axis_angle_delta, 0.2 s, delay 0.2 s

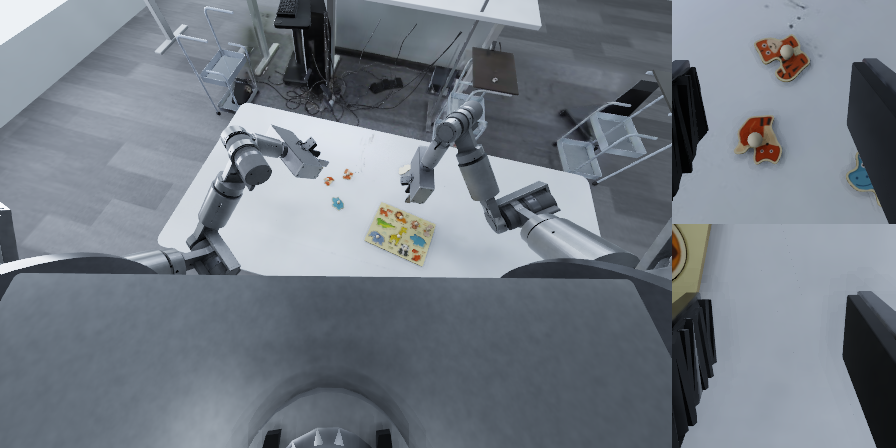R 480 -283 62, -3 1 -100, 99 -14 -3, 36. L 538 40 189, 42 -57 -71, -80 -60 0, 40. Base. Head 0 68. Camera 63 0 765, 39 -2 -92, 1 -100 2

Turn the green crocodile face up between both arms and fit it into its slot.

right position: 10.4 -3.0 0.7; rotation: 0.01 0.22 0.97 11.5; gripper: 3.6
left position: 0.0 0.0 0.0; rotation: -0.82 -0.03 0.57 0.1; gripper: 4.0
base: 0.0 0.0 0.0
head: 0.0 -0.1
